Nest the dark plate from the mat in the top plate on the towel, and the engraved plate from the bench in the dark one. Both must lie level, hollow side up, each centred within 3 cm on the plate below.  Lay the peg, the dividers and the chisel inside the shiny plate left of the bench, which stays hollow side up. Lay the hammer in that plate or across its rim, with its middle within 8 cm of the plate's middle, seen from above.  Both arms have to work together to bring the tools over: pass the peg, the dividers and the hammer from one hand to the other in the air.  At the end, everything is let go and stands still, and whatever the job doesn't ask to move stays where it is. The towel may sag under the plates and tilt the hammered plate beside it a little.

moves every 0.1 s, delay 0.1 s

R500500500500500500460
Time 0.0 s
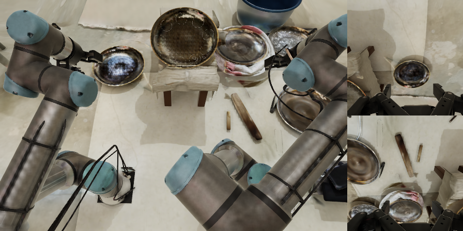C560 R597652386498589545400496504087 L417647392504587550400503503087

R500500500500500500460
R500500500500500500460
hold
R500500500500500500460
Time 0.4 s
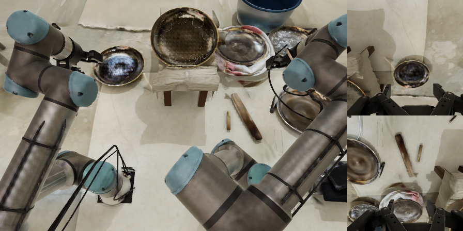C560 R597652386498589545400496504054 L417647392504587550400503503087

R500500500500500500474
R500500500500500500481
R500500500500500500481
R503501501
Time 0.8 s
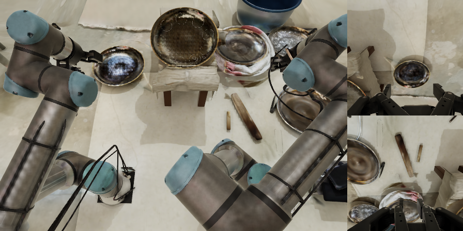C560 R597652386498589545400496504028 L417647392504587550400503503087

R511503504498501502500
R523506509496501505500
R540511514494503509500
R557517518493504514500
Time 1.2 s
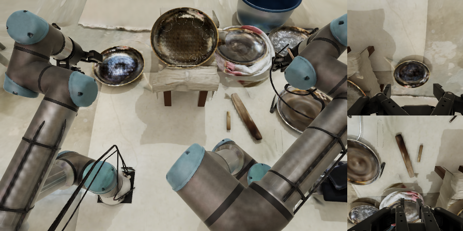C560 R600653387497590544400495504028 L417647392504587550400503503087

R574525521491505518500
R591533521491506522500
R607542518491507526500
R621552513492509529500
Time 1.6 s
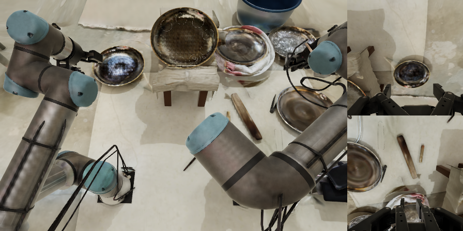C560 R619659394484592537403480510028 L417647392504587550400503503087

R596543508494507523500
R603551501496508525500
R610560493497509527500
R588550492498508521500
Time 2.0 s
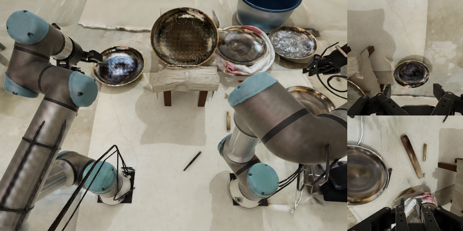C560 R644671396467589533410460518028 L417647392504587550400503503087

R599561484499510524500
R605572475501511526500
R584560478501509521500
R591571469503511524500
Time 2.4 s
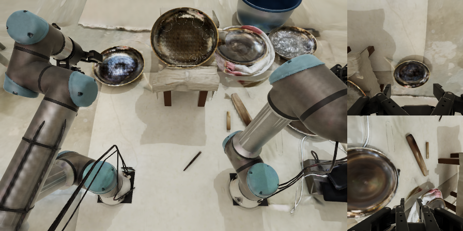C560 R669686393453581535422443525028 L417647392504587550400503503087

R592580461505512525500
R572565467504510520500
R574574460506512522500
R571579454506513522500
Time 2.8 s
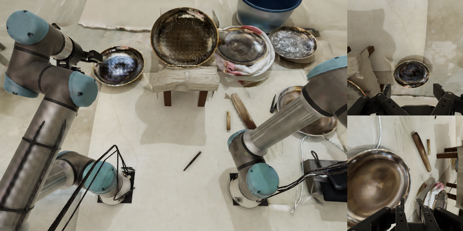C560 R689703386442570541436429530028 L417647392504587550400503503087

R570585449508514522500
R565586447508514522500
R556579449508513519500
R543567456507511516500
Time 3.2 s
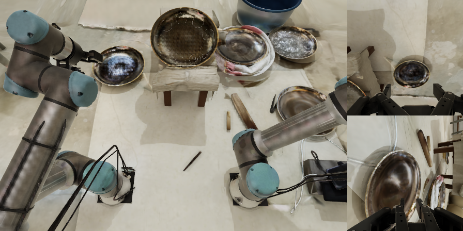C560 R703720376436558550452419532028 L417647392504587550400503503087

R531550467505508512500
R519533479503505507500
R511519488502503504500
R506510494
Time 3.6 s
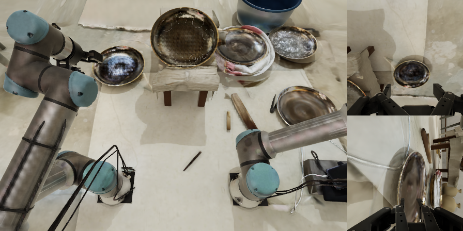C560 R712733368434548557463413532028 L417647392504587550400503503087

R503505497
R501503498
R501502499
hold
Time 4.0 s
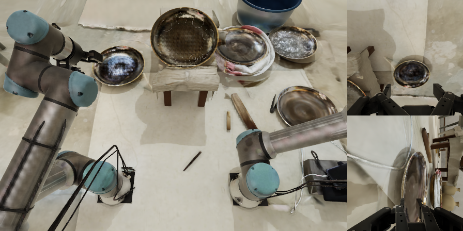C560 R713735367434547558464412531028 L417647392504587550400503503087

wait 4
R499502501
R498504502
R496509504
R494514506
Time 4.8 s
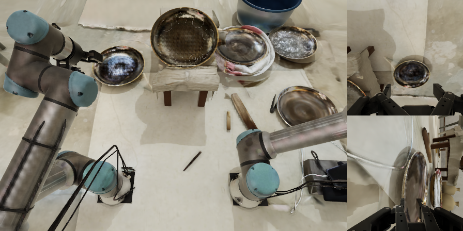C560 R713735367434547558465412531028 L417647392504587550400503503087

R492515508
R490516510
R488515511
R487513513
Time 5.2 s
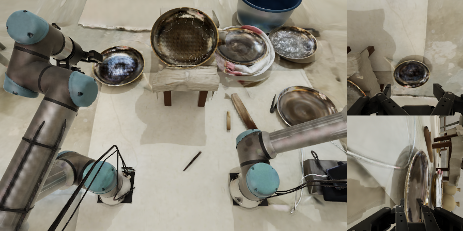C560 R711739368434547558464412531028 L417647392504587550400503503087

R486512513
R486510513
R487508512
R488507511
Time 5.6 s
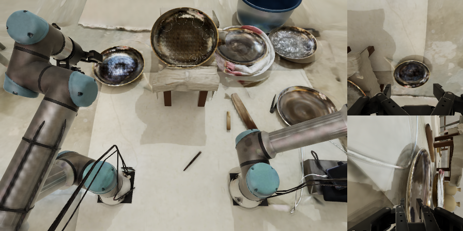C560 R709742371434547558465412531028 L417647392504587550400503503087

R490505510
R492504508
R494502506
R496501504
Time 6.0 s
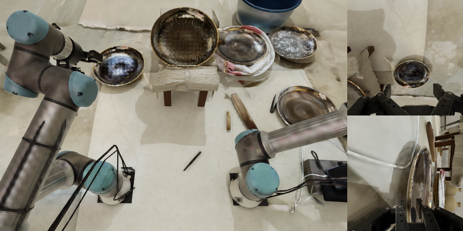C560 R706744373434547558465412531028 L417647392504587550400503503087

R498499502500500500472
R499499501500500500472
R499498501500500500472
hold
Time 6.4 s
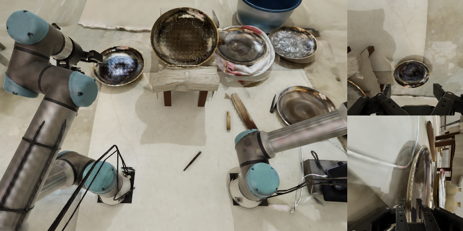C560 R705744374434547558465412531019 L417647392504587550400503503087

R499498501500500500488
R500498500500500500491
R500496500500500500491
R500493500500500500491
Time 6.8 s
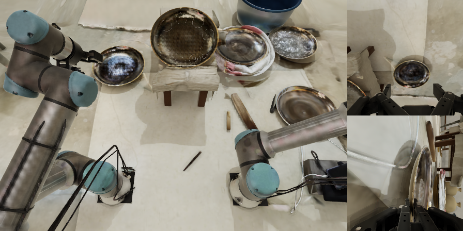C560 R705744374434547558465412531009 L417647392504587550400503503087

R500488500
R501484500
R501481500
R501479500
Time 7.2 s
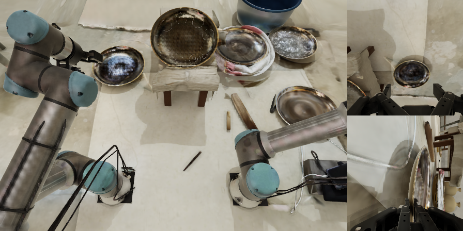C560 R705741374434547558465412531010 L417647392504587550400503503087

R500479500501496501490
R498480500502493503490
R496482500504488505490
R495486501505485506490
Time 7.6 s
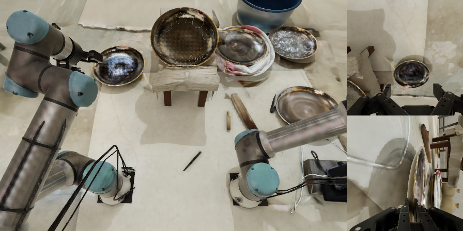C560 R705736374432546557465411530011 L417647392504587550400503503087

R495492501505487506490
R497496500503491504490
R498499500502495503490
R499501499501497502490
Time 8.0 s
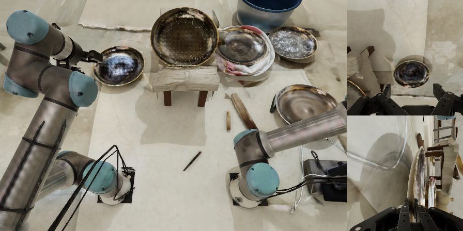C560 R704733374424541551466409523011 L417647392504587550400503503087

hold
R500502499
R500502500
hold
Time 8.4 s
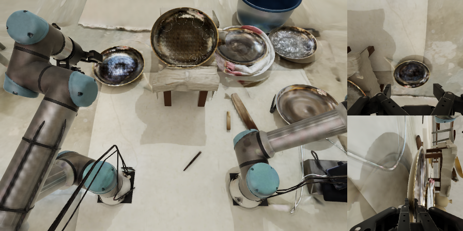C560 R704733374423540550467408522011 L417647392504587550400503503087

hold
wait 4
R497497514501500500490
R486487551504499502490
R467473604507497505490
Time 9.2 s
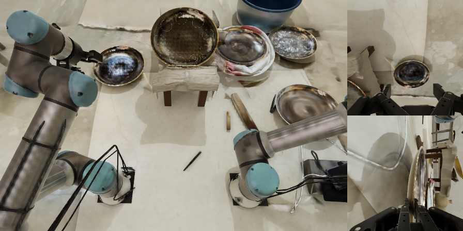C560 R703733375423539550467408522011 L417647392504587550400503503087

R469474598507497505490
R446463642509496508490
R455471611507497507490
R426460649508496510490
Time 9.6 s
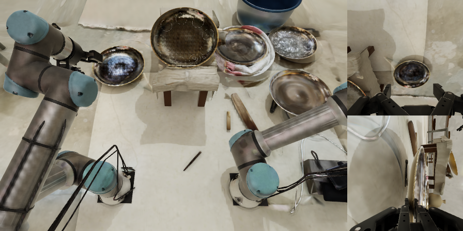C560 R695727400420533550471406516011 L417647392504587550400503503087

R439469616506497508490
R452476587504498506490
R425468614505497508490
R440475588504498507490
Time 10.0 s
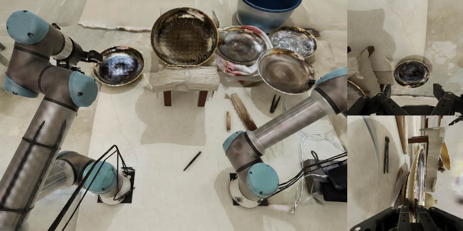C560 R678719430416524549477403510011 L417647392504587550400503503087

R405464623504497510490
R422472596503497508490
R399466612503497509490
R421475583502497507490
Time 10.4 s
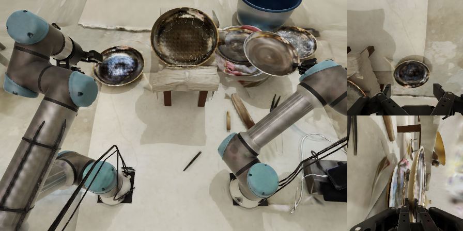C560 R660712453414517548484402507011 L417647392504587550400503503087

R412474585502498507490
R423478569501498506490
R443484550501499505490
R462490532501499503490
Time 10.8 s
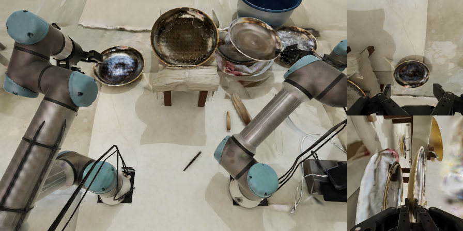C560 R637705474412511546490401505011 L417647392504587550400503503087

R479494517
R490497509
R496499504
R498499502
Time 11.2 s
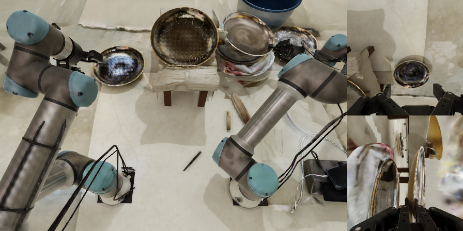C560 R632704478412510546492400505011 L417647392504587550400503503087

hold
hold
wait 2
R500502501498501498490
R499504502497502496490
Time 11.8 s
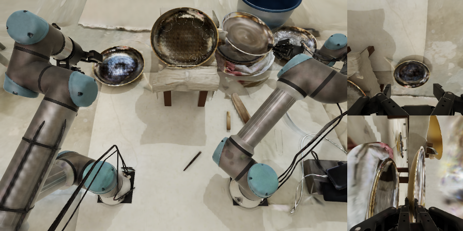C560 R632704478412509546492400504011 L417647392504587550400503503087

R496508505494504492490
R493509507493506489490
R491511509491507486490
R490512511490508485490
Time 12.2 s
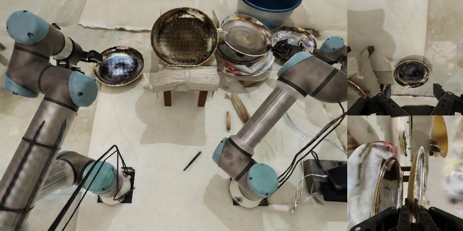C560 R631707480414518548485402510011 L417647392504587550400503503087

R490512511490508484490
R489512511490508484490
R490512511490508484490
R490512511490508484490
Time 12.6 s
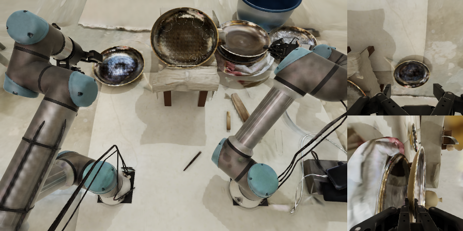C560 R629710482420531551474405518011 L417647392504587550400503503087

R493514508493507488490
R495515506495505491490
R497516504497504494490
R498516502499502497490
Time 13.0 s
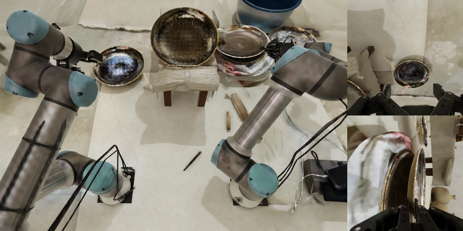C560 R626715484427544553465410526011 L417647392504587550400503503087

R499515501
R499516500
R499515500
R499513500
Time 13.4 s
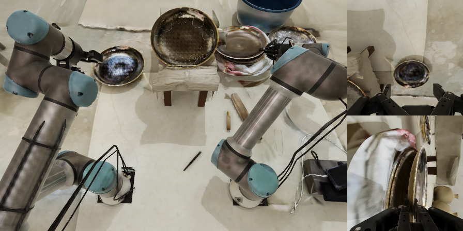C560 R626717485428545553464411526010 L417647392504587550400503503087

R499509500499500500518
R499506500499500500518
R499504500499500500518
R499503500500500500518
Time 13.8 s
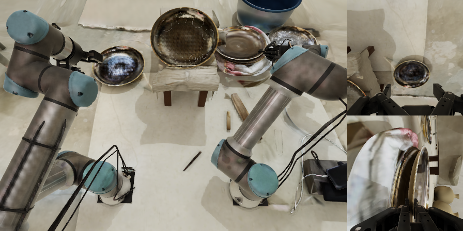C560 R626720485428545553464411527015 L417647392504587550400503503087

R499502500496500495508
R499503500493500491500
R499503500488500485500
R499500501485500480500
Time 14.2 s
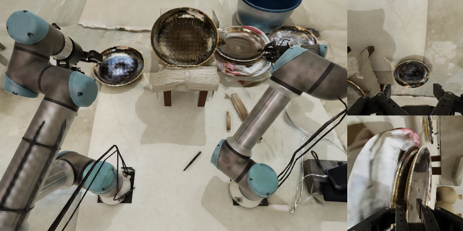C560 R626721485430549552461413529028 L417647392504587550400503503087

R500498501482500476500
R500498501481500474500
R504496499484500478500
R507494496488500483500
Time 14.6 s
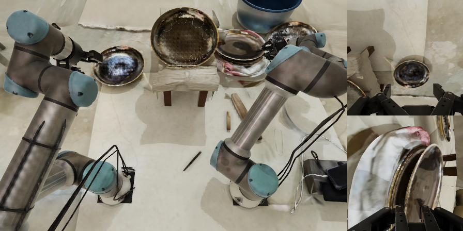C560 R625722485440567543446426540028 L417647392504587550400503503087

R511493493493501489500
R514492490496501494500
R515491489498500497500
R516491488
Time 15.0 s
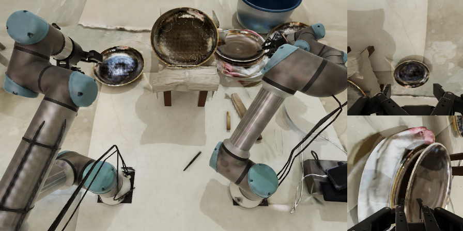C560 R628722483449577538438436546028 L417647392504587550400503503087

R513492490
R512489491
R511487491
R511484491
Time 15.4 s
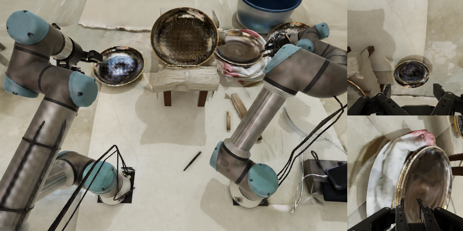C560 R631720481449577537438437546028 L417647392504587550400503503087

R511482491
R510479492
R509478494
R507478495
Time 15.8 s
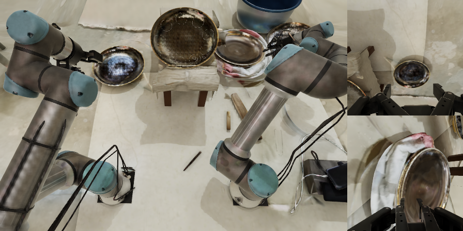C560 R633717479449577537438437546028 L417647392504587550400503503087

R506479496
R504484497
R503489498
R502492498
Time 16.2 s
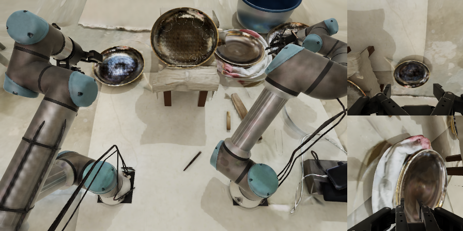C560 R635713478449577537438437546028 L417647392504587550400503503087

R502495499
R501496499
R501497499
R501498500
